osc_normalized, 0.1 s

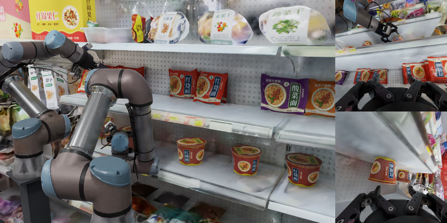R 469 270 115, 60 78 -18, -80 58 -17, 88. L 373 241 448, 83 2 -55, -2 100 0, 88. Camera -473 -996 632, 70 68 -24, 70 -72 0

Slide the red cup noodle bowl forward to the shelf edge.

[0.014, 0.022, 0.023, 0.009, -0.006, 0.000, -1.00, 0.000, 0.000, 0.000, 0.000, 0.000, 0.000, -1.00]
